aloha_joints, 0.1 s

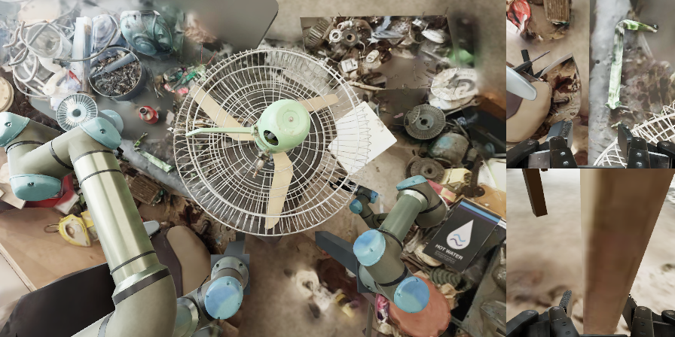R joints 35 28 79 -174 -42 -300, 434 -339 -603, 46 64 -61, 82 -57 2, 56. L joints 119 -72 81 -84 -99 152, 430 649 229, -16 -27 -95, 86 -51 0, 52. Camera 340 212 1006, 10 -1 -99, -2 -100 1
[2.078, -1.249, 1.416, -1.466, -1.725, 2.645, 0.59, 0.615, 0.487, 1.370, -3.034, -0.734, -5.242, 0.64]

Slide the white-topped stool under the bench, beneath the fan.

[2.078, -1.249, 1.416, -1.466, -1.725, 2.645, 0.59, 0.614, 0.490, 1.376, -3.034, -0.737, -5.243, 0.64]
